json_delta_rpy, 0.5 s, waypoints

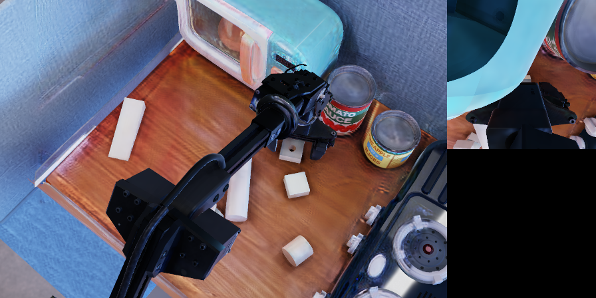R 435 23 25, 1 0 -100, 43 -90 1, 48. Camera 101 -113 778, 32 25 -91, 62 -79 0

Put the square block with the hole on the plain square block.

{"arm": {"position": {"x": -1.2, "y": 0.1, "z": -9.8}, "rotation": {"roll": 0.2, "pitch": 0.6, "yaw": -0.4}, "grip": 0.36}}
